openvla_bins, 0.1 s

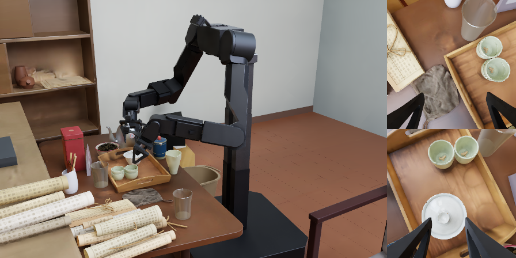R -299 54 1911, 0 99 -17, -100 0 -1, 45. L -236 115 1663, -50 81 30, 0 -35 94, 83. Base. Camera 838, 0 -94 -34

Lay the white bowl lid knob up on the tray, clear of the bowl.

128 128 128 128 128 128 117 128 128 128 128 128 128 210 128 128 128
